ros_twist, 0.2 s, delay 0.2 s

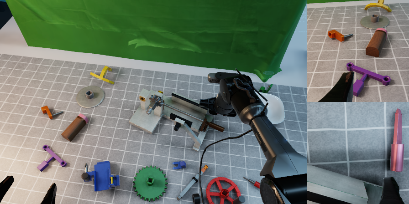R 524 -165 40, 32 -8 -94, -3 -100 7, 24. L 179 302 122, 96 3 -29, 1 -100 -9, 100. Camera 93 -7 661, 57 9 -82, 16 -99 0

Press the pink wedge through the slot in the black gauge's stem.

right_twist: {linear: {x: 0.049, y: -0.009, z: -0.106}, angular: {x: 0.03, y: -0.02, z: 0.00}}
right_gripper: {position: 0.023}
left_twist: {linear: {x: 0.000, y: 0.000, z: 0.000}, angular: {x: 0.00, y: 0.00, z: 0.00}}
left_gripper: {position: 0.100}
